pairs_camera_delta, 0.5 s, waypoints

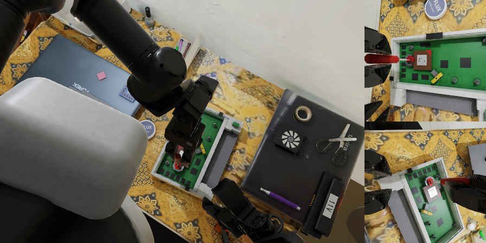R 76 200 886, -39 -13 91, 73 -65 22, 23. L -10 98 879, -12 54 83, 90 41 -14, 15. Camera 977, 0 -32 -95

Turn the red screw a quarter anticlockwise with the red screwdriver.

R: grip=+1 | L: position x=-1 y=+5 z=+12 rotation rx=+0.6 ry=-0.2 rz=-2.1 grip=-15
